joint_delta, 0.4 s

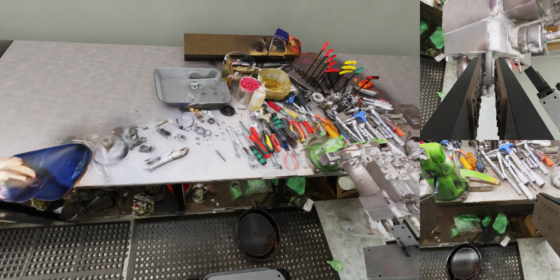R joints 60 -106 -67 -134 30 54 -9, 371 -455 262, 79 -4 -61, -4 -100 0, 78. L joints 57 118 -34 -100 10 65 -108, 336 -161 298, 50 -68 -54, 9 -58 81, 9. Camera 344 309 698, 49 -12 -86, -8 -99 10

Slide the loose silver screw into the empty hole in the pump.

R500500500500500500500499 L494494500501496499496491
